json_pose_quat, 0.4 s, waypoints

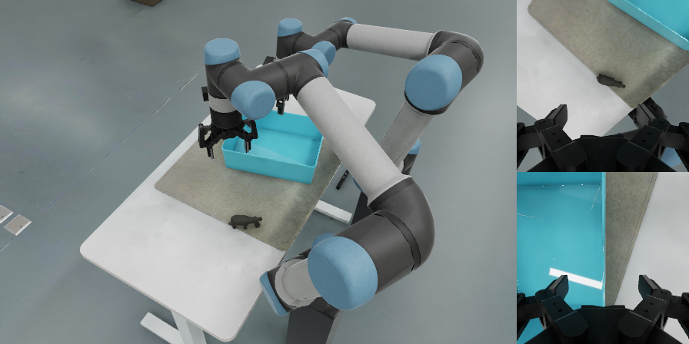R 414 -167 130, -3 9 -100, 33 -94 -9, 85. L 329 252 304, -3 3 -100, -67 -74 0, 85. Camera -148 824 1073, 37 -55 -75, -83 -56 0
{"right": {"position": [0.414, -0.167, 0.130], "rotation": [0.046, -0.985, -0.166, 0.007], "gripper": 0.085}, "left": {"position": [0.329, 0.252, 0.304], "rotation": [0.010, -0.933, 0.360, 0.020], "gripper": 0.085}}

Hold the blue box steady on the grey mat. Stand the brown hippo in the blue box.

{"right": {"position": [0.412, -0.166, 0.127], "rotation": [0.047, -0.985, -0.167, 0.010]}}
